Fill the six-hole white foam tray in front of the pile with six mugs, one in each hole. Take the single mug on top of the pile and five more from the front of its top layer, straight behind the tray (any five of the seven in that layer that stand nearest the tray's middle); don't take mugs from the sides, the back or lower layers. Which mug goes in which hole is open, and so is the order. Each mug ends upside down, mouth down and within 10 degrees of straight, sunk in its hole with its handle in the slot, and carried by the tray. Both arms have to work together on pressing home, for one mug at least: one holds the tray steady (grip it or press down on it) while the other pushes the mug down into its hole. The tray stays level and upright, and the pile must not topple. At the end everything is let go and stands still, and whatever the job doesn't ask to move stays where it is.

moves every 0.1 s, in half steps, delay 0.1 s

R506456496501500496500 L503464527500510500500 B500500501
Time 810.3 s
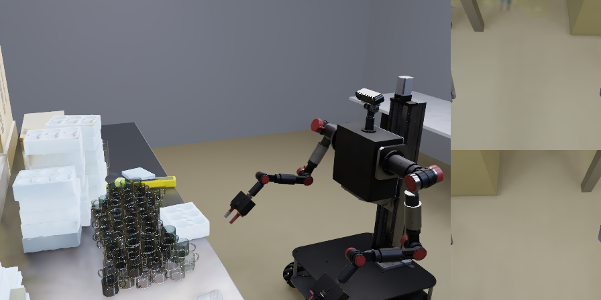C521 R504811802433568472464504593071e618771851 L586822625432568473463500593070e706773666 E500519

R509406488503500493500 L505434553499520497500
R506392485505502493500 L509428559500522496500
R507394488505502493500 L509428559500520496500
R509394486503500493500 L508428559500520496500
R509394486503500493500 L508426559500522496500
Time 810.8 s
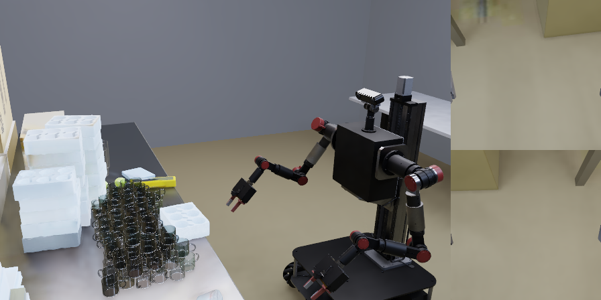C521 R507789801438575476466502594071e608767846 L587803639429568484480502598070e708772660 E500519

R508394486503500493500 L508424559499522497500
R508392486503500493500 L508424559499522497500
R509392486503500493500 L507426560500522496500
R510392485502500494500 L505424560500522496500
R509394486505500493500 L505422560499522497500
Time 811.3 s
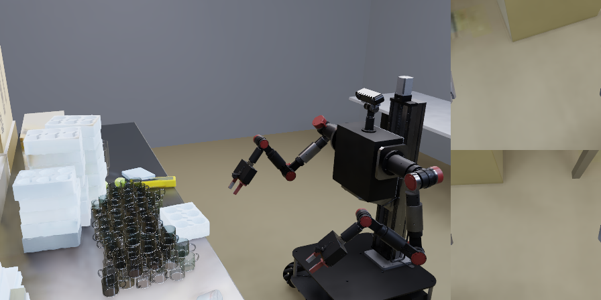C521 R510762798446581480468502595071e589755836 L589782655429570499501503600070e699771654 E500519

R509394486505500493500 L505422560499522497500
R510394485503500493500 L506424558499522497500
R510396485503500493500 L504422557499522497500
R511394487503500493500 L503420559499522497500
R511394487503500493500 L505420560499522497500
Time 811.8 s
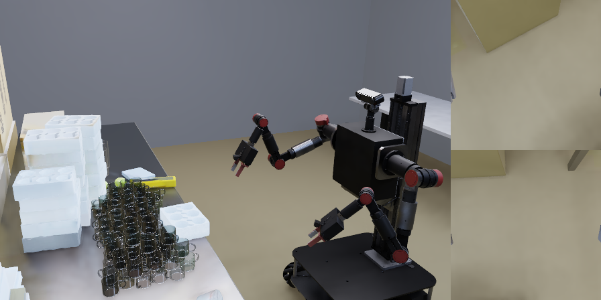C521 R513735795453587484469501595071e573734825 L591761671432572513522503597070e680765650 E500519

R511408487 L505430553499522497500
R507446488500500496500 L503460527499512497500
R506452490500500500500e522448459 L503462525499512497500
R503458493501498496500e517448472 L505474521499510497500
R505458493 L503472520499512497500
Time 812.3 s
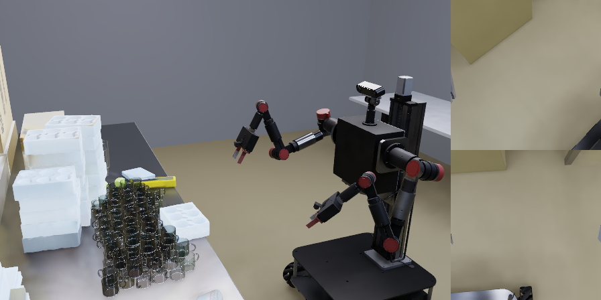C521 R516718792457589486470500595071e575715809 L592746682435573523537504593070e671753650 E500519

R501464496501500496500 L503482514499510497500
R502456494501500496500 L503472520499512497500
R505448493 L507466526500518496500
R503446493 L505462526499522497500
R503448493 L503464527500522496500
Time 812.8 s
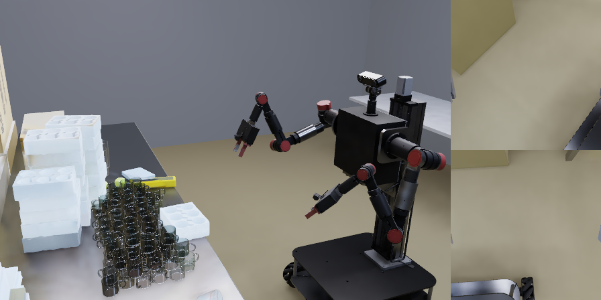C521 R517708791460591487470500595071e576703808 L593739688440574531550504587070e673742649 E500519

R505448493 L503464527498522495500
R505448493 L505462526497522497500
R505448493 L505462526499522497500
R505448493 L505464526500522496500
R503450493 L505464526500520496500
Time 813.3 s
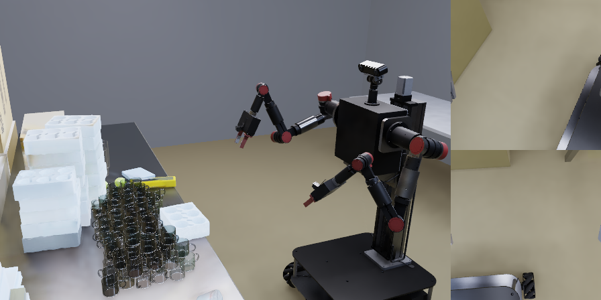C521 R518696790460591487470500595071e577690806 L594729696450576542568504574070e671728647 E500519

R503450493 L503462525499520497500
R505448493 L503462527499522497500
R505448493 L504462527500522496500
R505448493 L505462526498522495500
R504450495 L505462526497522497500
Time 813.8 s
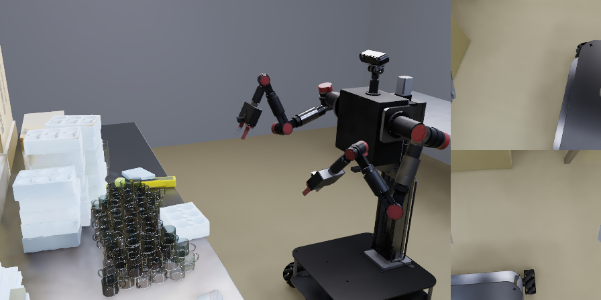C521 R519684788461591487470500595071e578678805 L595720703462578550581503558070e667713646 E500519

R504450495 L505462526499522497500
R503450493 L505464526500520496500
R503448493 L503462525500520496500
R505448493 L503462525499522497500
R505450493 L505464526497522497500
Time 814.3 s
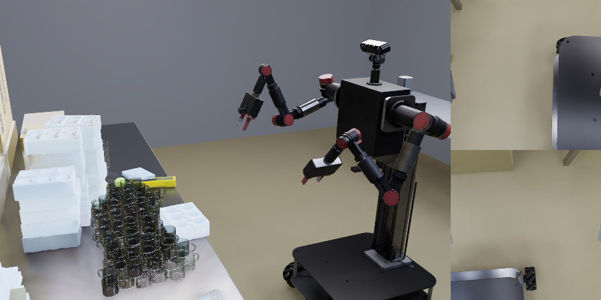C521 R521672787461591487470500595071e578667805 L596710710474579556592502540070e662699646 E500519

R505450493 L505462526500514496500
R505448493 L503460525501506498500
R505448493 L503462525
R503450493 L505464526
R503450493e509450487 L505464526
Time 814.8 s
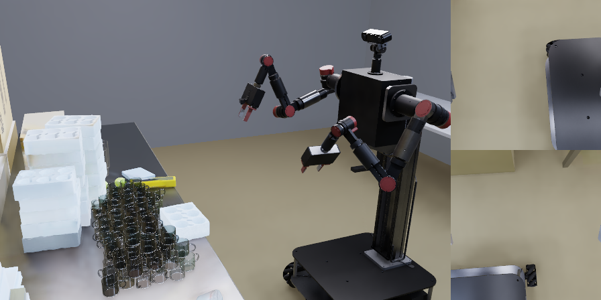C521 R522660785461591487470500595071e579655803 L596700717480579557595502531070e658686649 E500519

R505448493e509450487 L503462525
R505448493 L503462525
R505450493 L505464526
R505450493 L505464526
R505448493 L503462525
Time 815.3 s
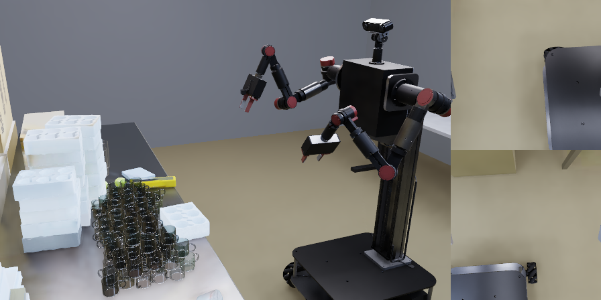C521 R524648784460591488470500595071e581644801 L597690724480579557595502531070e658676653 E500519

R501468496 L503478514
R499488497 L501494503
R499496497
R499496497
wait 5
R504498495e503500497
R516498476501502503500e508504495
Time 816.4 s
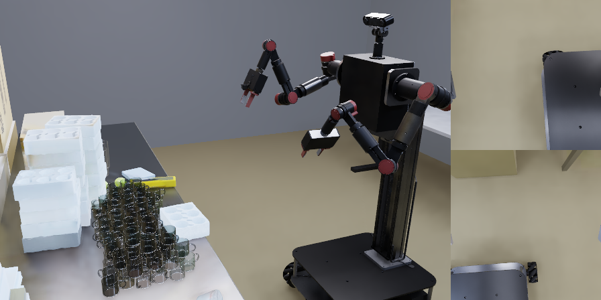C521 R524643783460591487470500595071e581639801 L597686727480579558595502531070e658671655 E500519

R529498451500502506500e514512491
R546500432498502510500e520516486
R561504419498502510500e525520486
R575510411498500510500e527520485
R586516411498498512500e530522484
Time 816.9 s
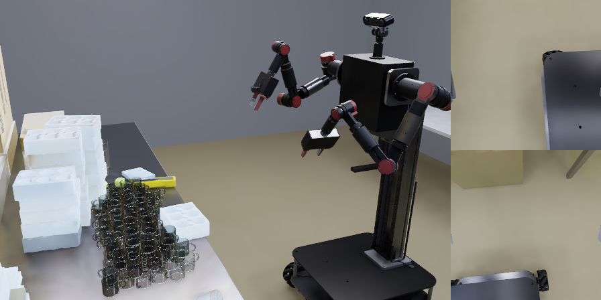C521 R536643766453587487473499596071e586642798 L597686727480579558595502531070e658671655 E500519

R595522414498498510500e530522484
R598528424497496507500e529518485
R592532439498496506500e525518490
R580532454500496504500e521514491
R562524466499496504500e517510494
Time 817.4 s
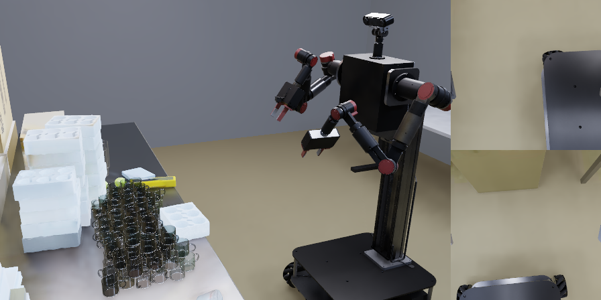C521 R560650746446583484472500596071e593647794 L597686727480579558595502531070e658671655 E500519

R537514482e510506497
R513506494e503502499
hold
hold
hold
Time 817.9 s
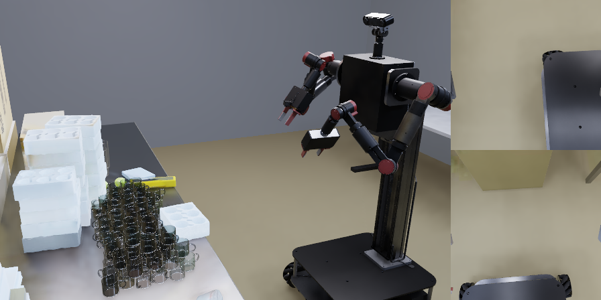C521 R567653743445582483471500596071e595648793 L597686727480579558595502531070e658671655 E500519

hold
B505500502
B510499503
B515498504
B518498504
B518497504
B518497505
B518497505
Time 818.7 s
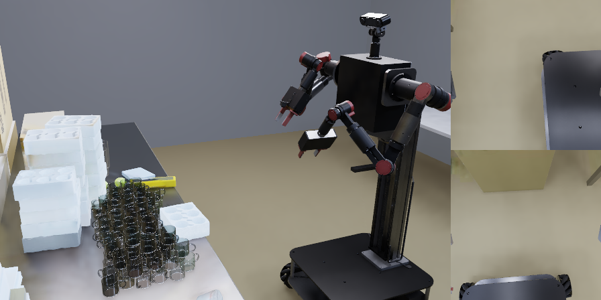C521 R562653740446582483470500595071e590648791 L593686725479579557595502532070e654671653 E500519

B518497505
B518497505
B518497505
B518497504
B519497504
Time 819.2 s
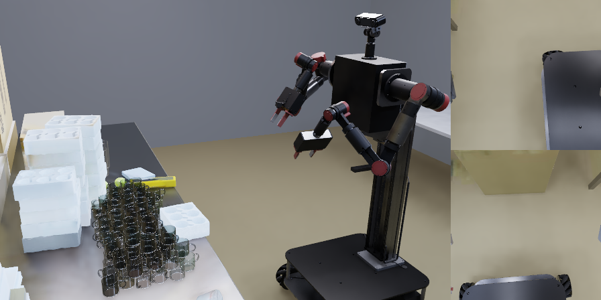C521 R557653737446582482469500595071e584648788 L587686722479579557594502533070e650671652 E500519

B519497505
B519497505
B518497505
B518497505
B518497504
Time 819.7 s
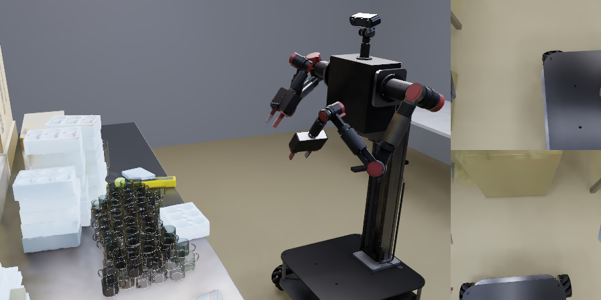C521 R551653734446582481467500595071e578648786 L582686720478579557594502534070e645671650 E500519

B518497504
B518497504
B518497505
B518497505
B518497505
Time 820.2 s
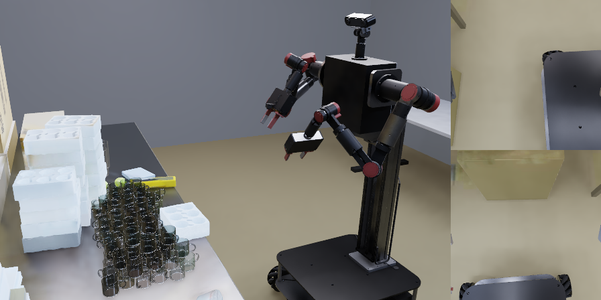C521 R545653731446582481466500594071e571648783 L576686717477579557594502535070e640671648 E500519

B519497505
B519496505
B519496505
B518496505
B518497504
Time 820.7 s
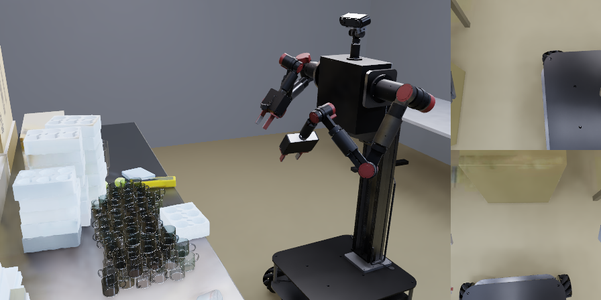C521 R540653728446582480465500594071e565648780 L571686714477579556593502536070e636671646 E500519

B518497504
B518497505
B518497505
B518497505
B518497505
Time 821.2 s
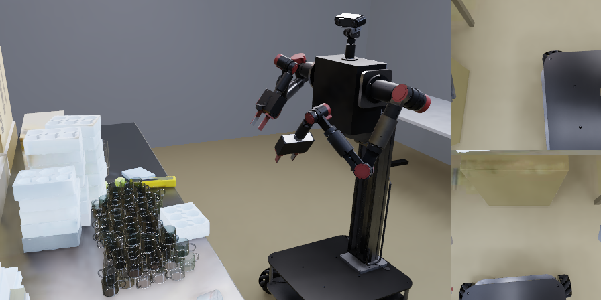C521 R534653725447582479464500593071e559648777 L565686712476579556593502537070e631671644 E500519

B518497504
B518497504
B518497505
B519497505
B519497505
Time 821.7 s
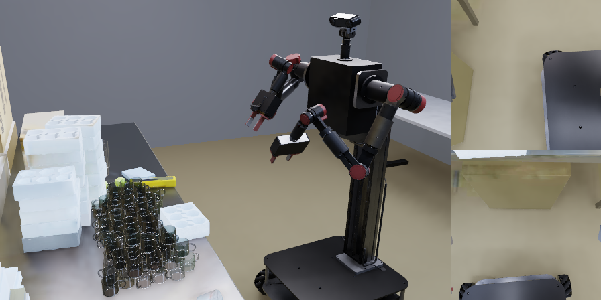C521 R529653722447582479463500593071e553648775 L560686709475579556592502538070e626671642 E500519

B519497505
B518497504
B518497504
B518497504
B518497505
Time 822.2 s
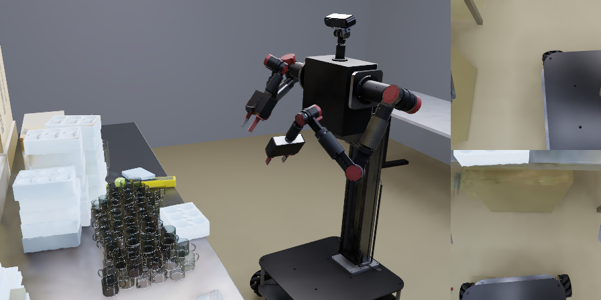C521 R523653719447582478462500593071e547648771 L554686706475579556592502539070e622671639 E500519

B518497505
B518497505
B518497505
B518496505
B518496505
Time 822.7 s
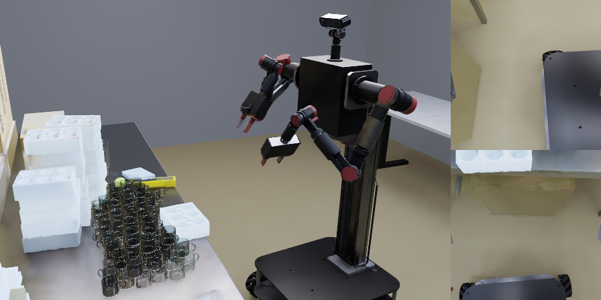C521 R518653715447582478461500592071e541648768 L549686703474579555591502541070e617671637 E500519

B518496504
B519497505
B519497505
B519497504
B518497504
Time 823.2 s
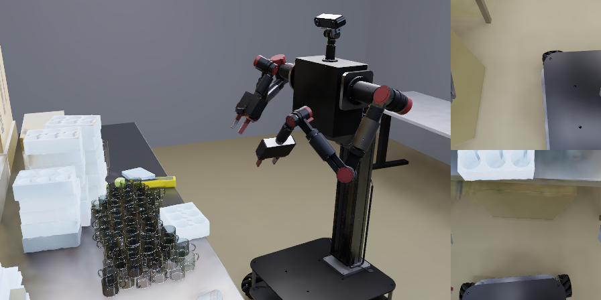C521 R512653712448582477460500592071e534648765 L544686700473579555591502542070e613671635 E500519

B518497505
B518497505
B518497505
B518497505
B518497505
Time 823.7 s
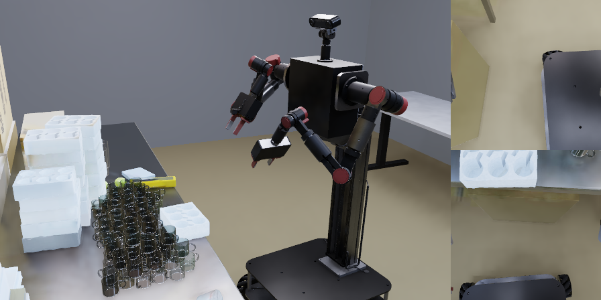C521 R507653708448582476459500591071e528648762 L538686697473579555590502543070e608671633 E500519

B518497504
B518497504
B518497505
B518497505
B518497505
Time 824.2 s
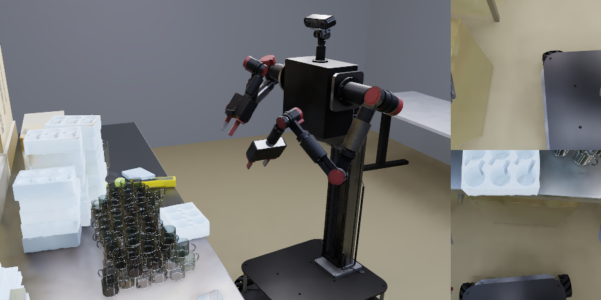C521 R501653705448582476458500591071e522648759 L533686694472579554590502544070e604671630 E500519

B518497505
B518497504
B518497505
B519497504
B519497504
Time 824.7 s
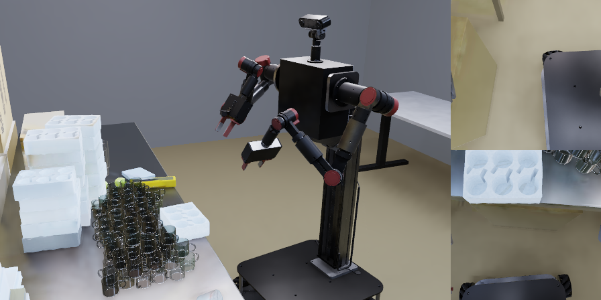C521 R496653701448582475457500590071e516648755 L528686690472579554589502545070e599671628 E500519

B519498505
B518498505
B518498505
B518498505
B518498505
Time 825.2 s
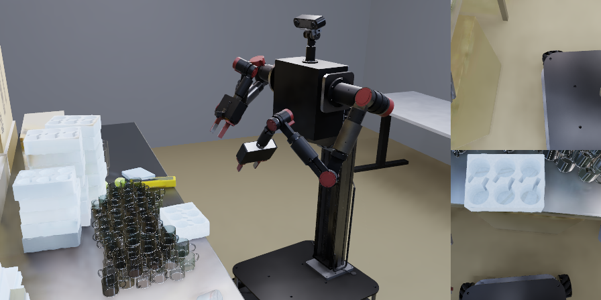C521 R491653698449582475456500590071e510648752 L523686687471579554589502546070e595671626 E500519

B519498504
B519498504
B519499505
B518499505
B518499505
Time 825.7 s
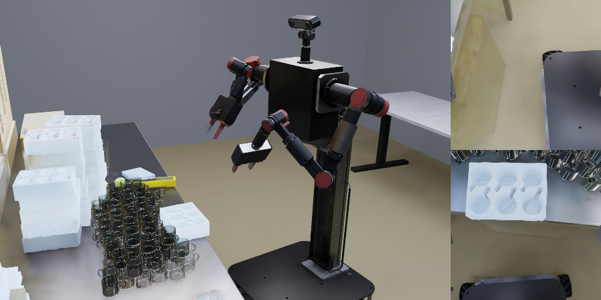C521 R485653694449582474455500589071e504648749 L518686684470579553588502547070e590671623 E500519

B518499505
B518498504
B519498504
B519498505
B519499505
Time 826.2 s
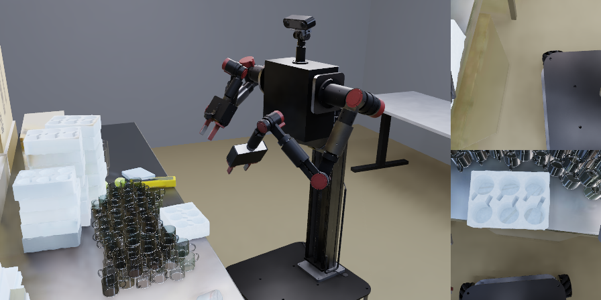C521 R480653690449582473454500589071e499648745 L513686681470579553588502548070e586671621 E500519

B519499505
B518499505
B518499504
B518498504
B518498505
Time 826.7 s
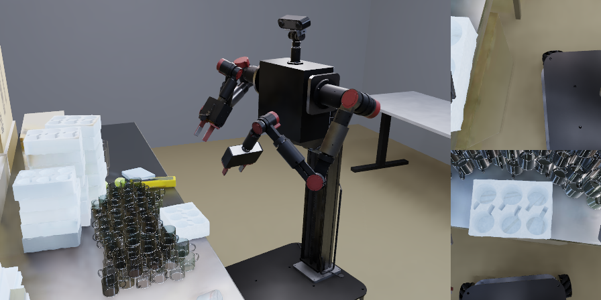C521 R475653686450582473453500588071e493648741 L508686677469579553587502549070e581671618 E500519

B519498505
B519499505
B519499505
B518499505
B518499505
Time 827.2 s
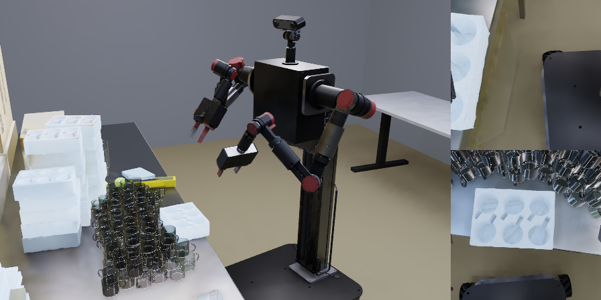C521 R470653682450582472451500587071e487648738 L502686673468579552587502550070e577671615 E500519

B518499504
B518499504
B519498505
B519498505
B519498505
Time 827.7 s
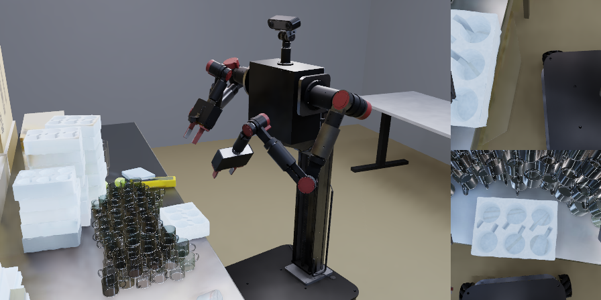C521 R465653679450582472451500587071e482648734 L498686670468579552586502551070e573671613 E500519

B519498505
B513499503
B508500502
hold
hold
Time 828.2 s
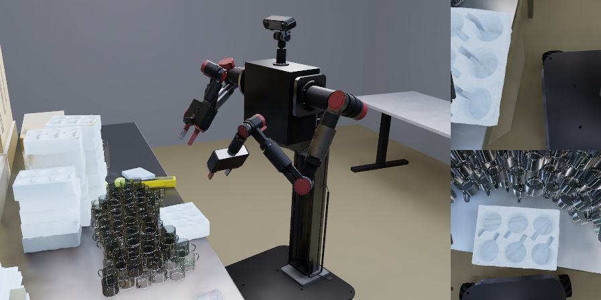C521 R461653675451582471450500586071e477648731 L494686667467579552586502552070e569671610 E500519

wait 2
B506500500
B511499500
B515498499
B518498499
B518498500
B518498500
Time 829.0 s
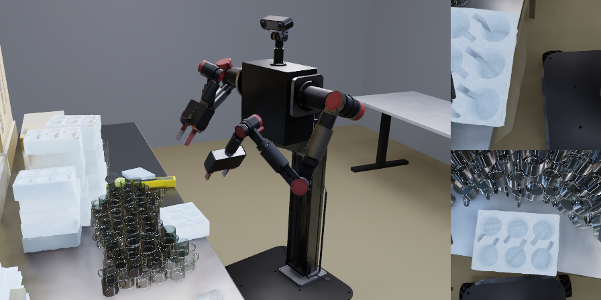C521 R457653674451582471450500586071e474648729 L490686665467579552586502552070e566671609 E500519

B518498500
B518498499
B518498499
B518498500
B518497500
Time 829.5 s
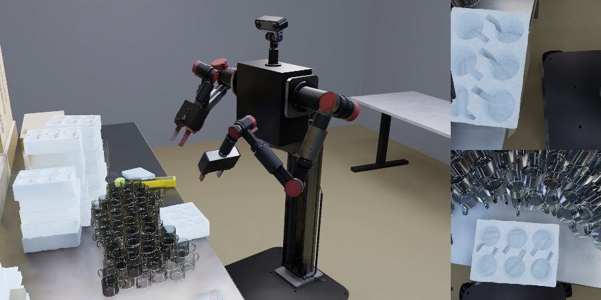C521 R452653671451582471450500586071e468648727 L485686663467579552586502552070e561671606 E500519

B518497500
B518497500
B518498499
B518498499
B518498500
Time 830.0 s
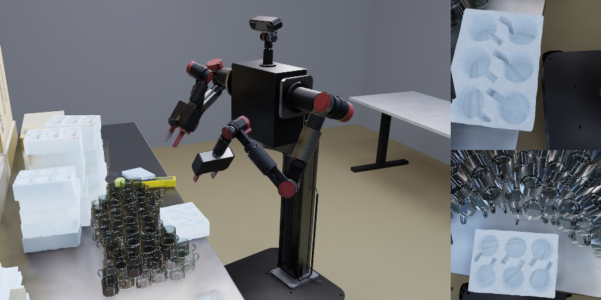C521 R446653669451582471450500586071e462648724 L479686660467579552586502552070e555671604 E500519

B518498500
B518498499
B518498499
B518498499
B518498500
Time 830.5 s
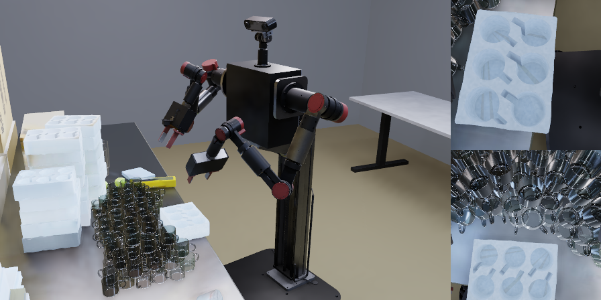C521 R441653666451582471450500586071e457648722 L474686658467579552586502552070e549671601 E500519

B518498500
B518497499
B518497500
B513498500
B508499500
